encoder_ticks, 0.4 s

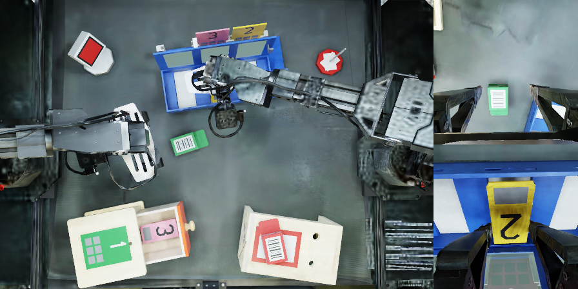R joints -21 29 -4 -9 60 -114, 201 -18 39, 16 2 -99, -15 99 0, 44. L joints 6 -1 25 0 64 167, 35 134 103, 0 0 -100, 95 31 0, 63. Camera -1 1 853, 5 -2 -100, 0 -100 2
1813,2383,1998,1942,2728,748,44,2117,2041,2334,2054,2780,3951,63

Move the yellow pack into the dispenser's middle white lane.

1810,2383,2002,1943,2723,748,38,2117,2041,2334,2054,2780,3951,63
